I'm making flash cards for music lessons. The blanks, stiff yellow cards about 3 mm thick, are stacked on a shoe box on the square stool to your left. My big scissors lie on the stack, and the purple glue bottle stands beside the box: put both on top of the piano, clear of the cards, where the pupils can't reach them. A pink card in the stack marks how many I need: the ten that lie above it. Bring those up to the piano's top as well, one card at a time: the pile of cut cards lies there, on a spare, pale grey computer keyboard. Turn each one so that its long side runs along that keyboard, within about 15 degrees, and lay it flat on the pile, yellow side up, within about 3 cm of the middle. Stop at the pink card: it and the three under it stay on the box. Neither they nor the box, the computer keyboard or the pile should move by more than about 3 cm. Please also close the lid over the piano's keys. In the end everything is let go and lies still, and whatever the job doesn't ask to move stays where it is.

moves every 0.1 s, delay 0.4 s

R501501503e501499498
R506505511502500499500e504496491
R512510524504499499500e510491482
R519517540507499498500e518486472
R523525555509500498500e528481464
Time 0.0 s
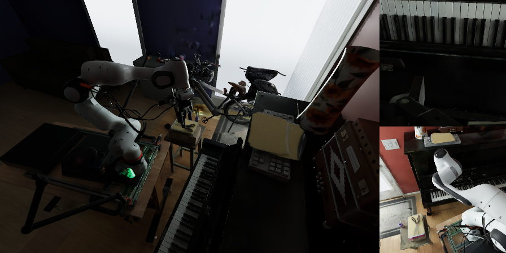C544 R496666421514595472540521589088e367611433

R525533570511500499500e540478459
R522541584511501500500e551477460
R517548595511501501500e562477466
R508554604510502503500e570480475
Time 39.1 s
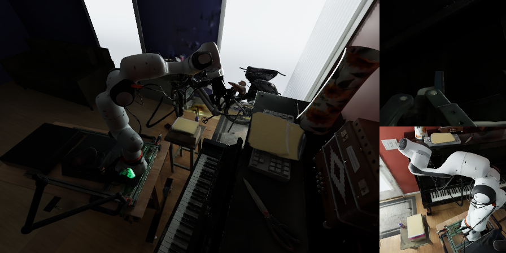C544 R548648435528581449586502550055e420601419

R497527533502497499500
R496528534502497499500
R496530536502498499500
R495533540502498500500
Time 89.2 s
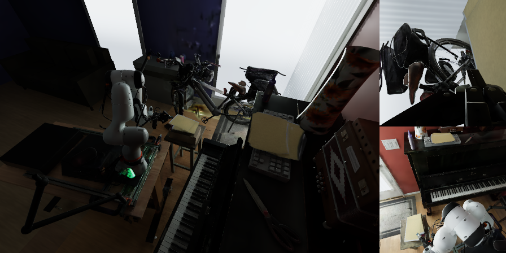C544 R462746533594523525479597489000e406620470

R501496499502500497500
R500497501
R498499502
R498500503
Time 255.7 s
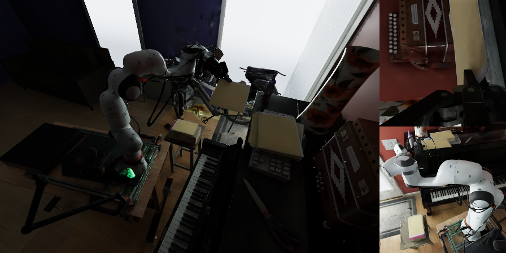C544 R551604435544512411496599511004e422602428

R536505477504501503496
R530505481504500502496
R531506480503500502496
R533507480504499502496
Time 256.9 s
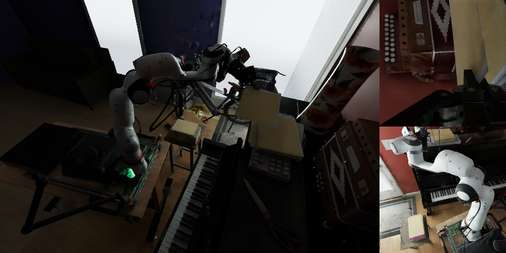C544 R575599409541515410494599514004e436607429

R539508477503498502496
R534508481503499502496
R525514490503500501496
R518522501
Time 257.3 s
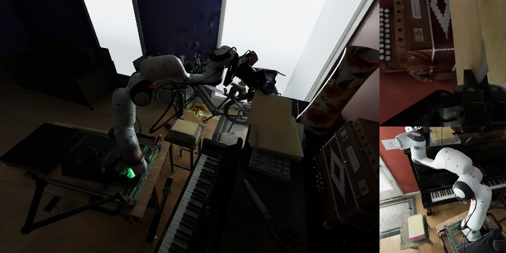C544 R583599400542517411493599515004e441608428

R512527508501500501496
R509530509501500500496
R506530508
R504528507
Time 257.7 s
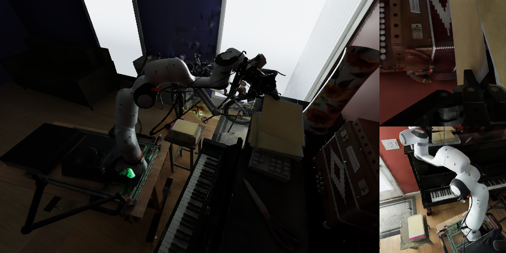C544 R590601392543518412492598516004e446611427

R504519506503498505514
R504512505504497513514
R505510504506495519526
R507509503508495523517
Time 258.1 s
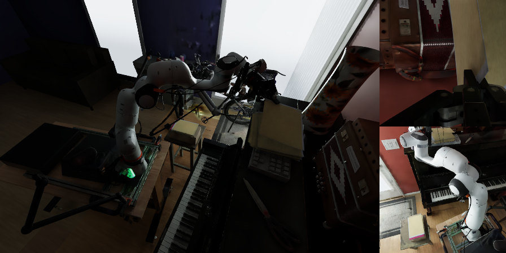C544 R592607392543519412490598516004e447612427

R510509503509493524518
R513512505509493525513
R512513507507494522508
R510513510506495520500
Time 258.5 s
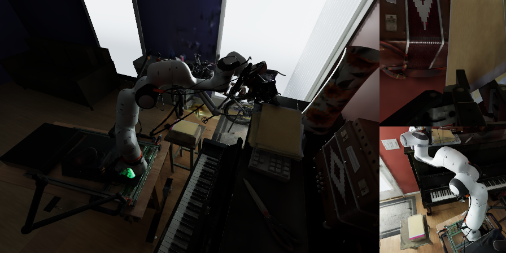C544 R592609392543526413478596518020e448612427

R503513518505497514500
R497513525504499509500
R490510531503500505510
R485508536503501504510
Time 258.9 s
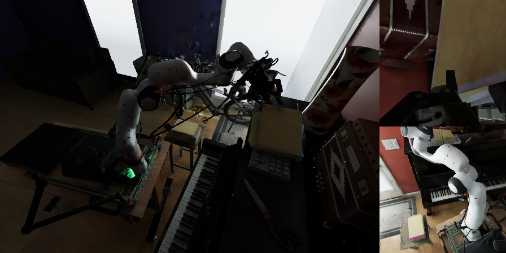C544 R593609390542541419455587521038e451614426

R473504537503500502524
R463500536503499499515
R453499533503498497514
R459503523502500498505
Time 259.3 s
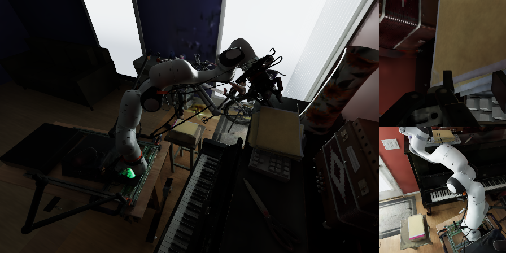C544 R593610395541545421448583521045e452615427

R461509527501498497509
R464514533500497495509
R466518540500496494509
R469520546499494493508
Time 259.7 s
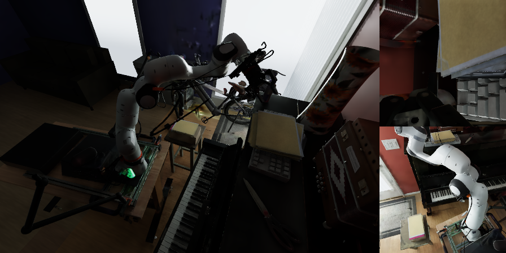C544 R587606404545546423449584521065e446611427

R472520548499494492505
R475520548499493492505
R481518534499496494500
R482518533499496494505
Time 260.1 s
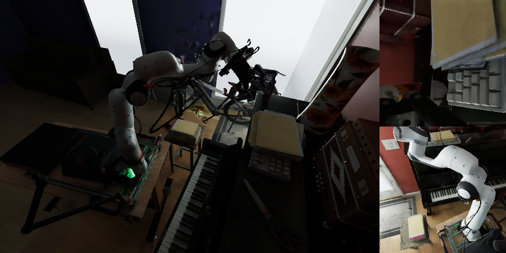C544 R578606412549544425452586518074e435605426

R483517535499495493505
R483517539499494492500
R484515533499496493500
R485514529500496494500
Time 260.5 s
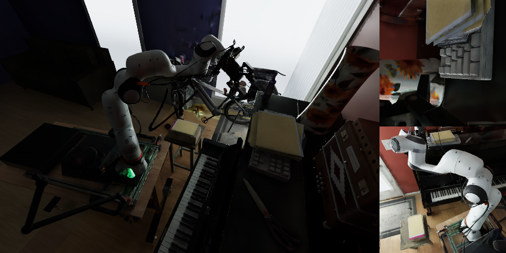C544 R572609425557539427457589513079e426603425

R487513525500497495500
R488512522500497495500
R490511520500498496500
R491511518500498496500
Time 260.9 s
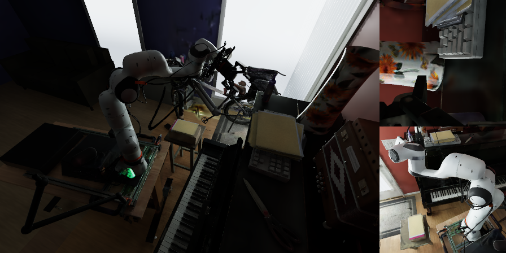C544 R569611436563533430462592509084e422602424

R492510515501499497500
R493509513501499497500
R493508512501499497500
R493508512500499497500
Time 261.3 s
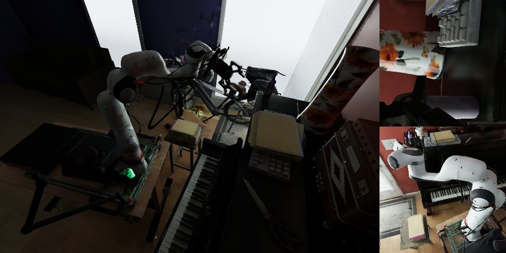C544 R566613442567530432465593507084e420601424

R493508512500499497500
R494508509
R495508506
R496507504
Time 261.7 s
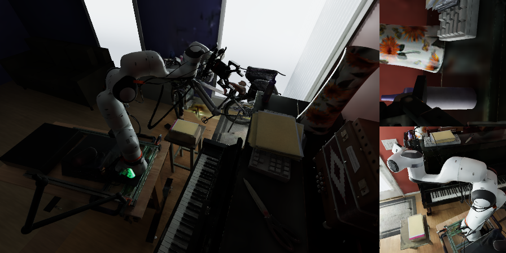C544 R565613445568529433466594506084e419601424

R497507503
R497506503
R498504501
R498501500
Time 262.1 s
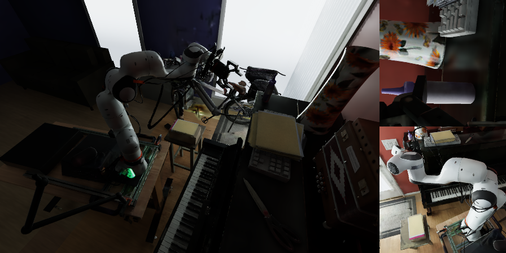C544 R564614447570527433467594505084e419601424

hold
R500499498
hold
hold
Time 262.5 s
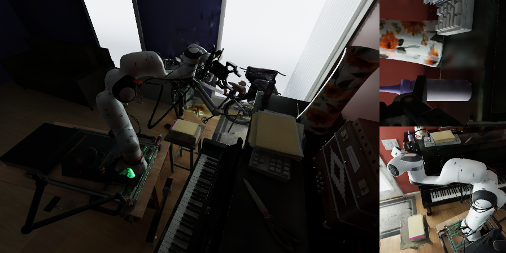C544 R564616448570527434468595505084e418601424

hold
hold
hold
R502513507500499503500e503501502
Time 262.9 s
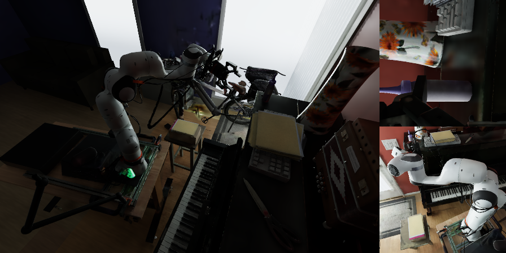C544 R564615448570527434469595506084e418601424

R506549523500494511500e509502507
R508603546500487524500e519505513
R508594542501488522500e519505513
R502633556502484531500e528508517
R500596541502488524500e521507512
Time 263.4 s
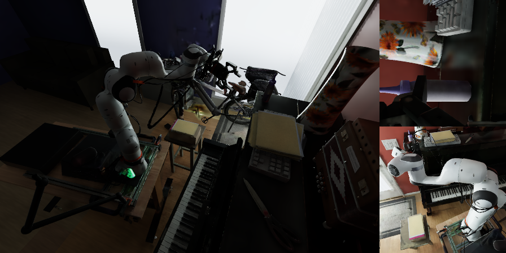C544 R564617448570527434468595505084e419601424

R485640555505483534500e530510515
R487602540505487526500e522508510
R467646552509482536500e533512511
R475605537507487527500e525510507
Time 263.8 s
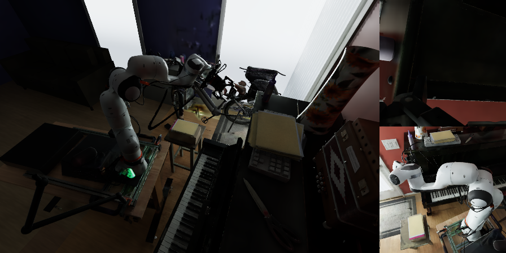C544 R564648461569543442447585500084e423602427

R449640548512484536500e535515507
R462598536510488526500e527511504
R435624546516487534500e535516504
R453585534513491525500e526512501
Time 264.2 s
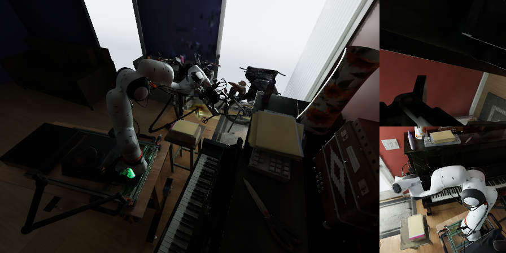C544 R557686475560565454424565493084e431605431

R430600542518490531500e533517500
R416601547522491533500e538520497
R434575537519493526500e530516496
R434565535519496524500e531518494
